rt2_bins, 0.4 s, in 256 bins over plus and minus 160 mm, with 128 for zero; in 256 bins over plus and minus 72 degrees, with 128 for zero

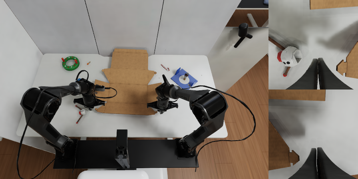R 188 -196 55, -11 -10 -99, -6 -99 11, 0. L 211 211 55, -10 11 -99, -5 -99 -11, 0. Camera -143 -25 933, 48 -2 -88, -1 -100 1

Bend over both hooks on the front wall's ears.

0 128 137 123 128 127 128 255 129 119 123 128 128 128 255
